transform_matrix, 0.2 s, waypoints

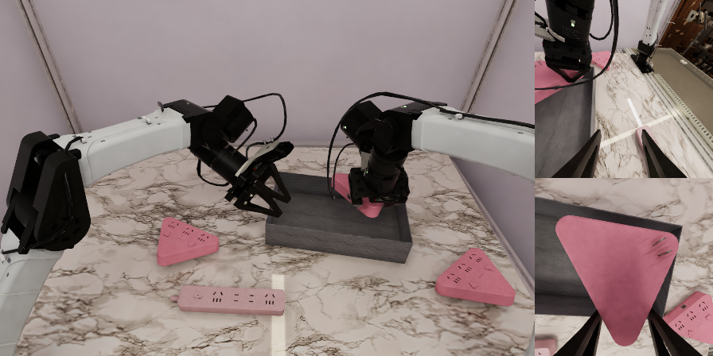R 370 -228 124, 30 -9 -95, -2 -100 9, 57. L 304 -33 179, -39 -79 -47, -92 35 18, 51. Camera -168 -8 632, 77 0 -64, 1 -100 1
right matrix: 0.953 -0.018 0.303 0.370 0.009 -0.996 -0.087 -0.228 0.304 0.085 -0.949 0.124; gripper: 0.057
left matrix: -0.021 -0.919 -0.393 0.304 -0.505 0.349 -0.789 -0.033 0.863 0.182 -0.471 0.179; gripper: 0.051

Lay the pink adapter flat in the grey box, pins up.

right matrix: 0.953 -0.017 0.301 0.369 0.010 -0.996 -0.088 -0.228 0.302 0.087 -0.949 0.121; gripper: 0.016
left matrix: 0.016 -0.897 -0.442 0.297 -0.506 0.374 -0.777 -0.034 0.862 0.236 -0.448 0.168
